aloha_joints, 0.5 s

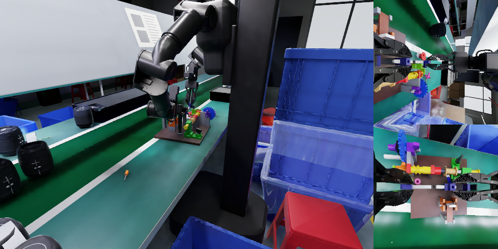R joints -31 -59 78 -148 1 71 40, 185 -114 163, -4 29 -96, 99 11 -1, 12. L joints -16 60 -82 -100 20 -29 -13, 170 20 167, 11 -95 -28, -99 -12 1, 20. Camera -341 1039 533, 40 -83 -38, -90 -43 0
[-0.276, 1.042, -1.439, -1.747, 0.354, -0.513, -0.226, 0.19, -0.548, -1.025, 1.361, -2.586, 0.017, 1.247, 0.693, 0.12]

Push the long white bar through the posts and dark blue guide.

[-0.276, 1.043, -1.439, -1.748, 0.353, -0.512, -0.225, 0.00, -0.572, -0.906, 1.402, -2.579, 0.039, 1.358, 0.693, 0.00]
